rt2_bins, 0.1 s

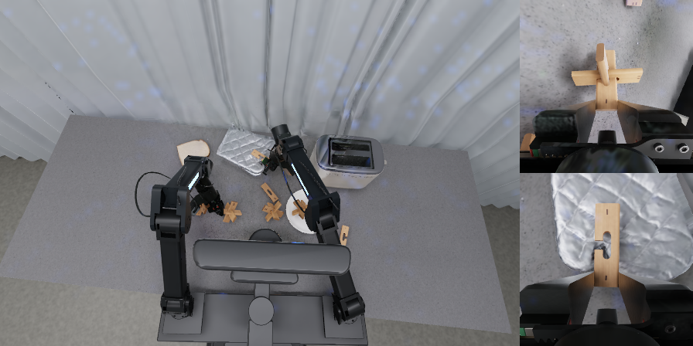R 545 -12 82, 20 31 -93, 85 -53 0, 27. L 326 172 70, -42 -34 -84, -75 -39 53, 27. Camera 73 25 1054, 39 0 -92, 3 -100 1

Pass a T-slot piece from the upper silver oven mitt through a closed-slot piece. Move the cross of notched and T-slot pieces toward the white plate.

0 113 120 136 133 135 142 208 131 119 130 128 128 128 208
